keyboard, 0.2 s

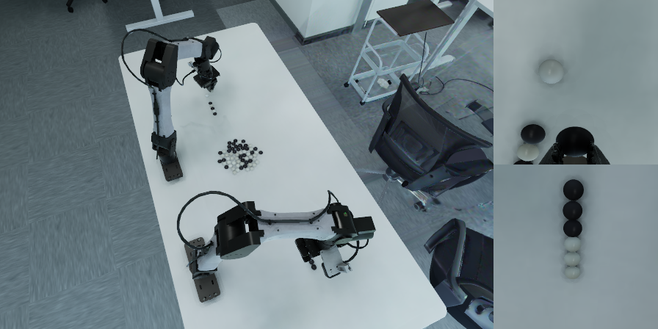R 214 871 195, -1 100 0, -93 -1 -37, 93. L -171 931 926, 6 99 11, 78 -11 61, 15. Camera 994, 0 87 49, 100 0 0

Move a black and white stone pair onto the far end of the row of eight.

L> f1 x3
